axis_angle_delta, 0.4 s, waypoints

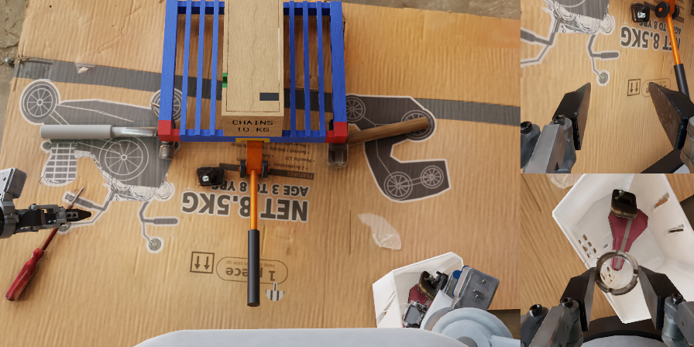R 129 -249 186, 14 -7 -99, -43 -90 1, 38. L 301 316 188, 20 -58 -79, -2 -81 59, 49. Camera 107 12 1219, 25 0 -97, -1 -100 0

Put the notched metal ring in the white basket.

right position: -0.9 -1.9 -0.1; rotation: 0.11 0.15 -0.98 0.5; gripper: 0.0
left position: 0.0 0.0 -0.1; gripper: 4.8
